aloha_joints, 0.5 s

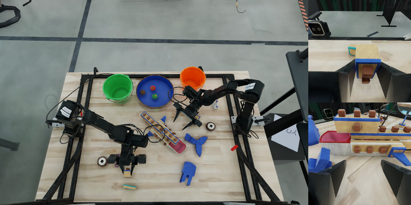R joints -30 106 36 6 -62 -62, 27 -121 46, -64 64 -42, 70 71 3, 63. L joints -13 109 52 -11 57 66, -224 154 55, -86 1 -51, 2 100 0, 31. Camera -297 9 1021, 43 1 -90, -1 -100 -2
[-0.230, 1.907, 0.904, -0.195, 0.992, 1.145, 0.39, -0.531, 1.857, 0.634, 0.113, -1.081, -1.078, 0.78]

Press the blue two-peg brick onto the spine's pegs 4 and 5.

[-0.232, 1.806, 0.957, -0.337, 0.995, 1.134, 0.19, -0.531, 1.857, 0.634, 0.113, -1.081, -1.078, 0.78]
